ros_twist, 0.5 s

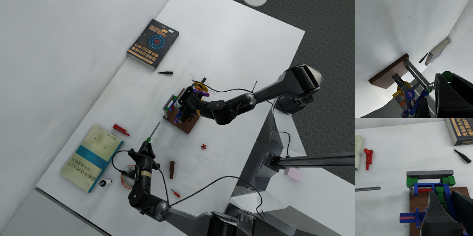R 439 14 162, 71 -5 -71, -9 -100 -2, 26. L 471 229 139, 45 -71 -54, 76 -1 65, 13. Camera 321 237 876, 13 -22 -97, -87 -49 0

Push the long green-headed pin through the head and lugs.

right_twist: {linear: {x: 0.000, y: 0.000, z: 0.000}, angular: {x: 0.00, y: 0.00, z: 0.00}}
right_gripper: {position: 0.014}
left_twist: {linear: {x: 0.000, y: -0.060, z: 0.000}, angular: {x: -0.01, y: -0.01, z: -0.03}}
left_gripper: {position: 0.000}
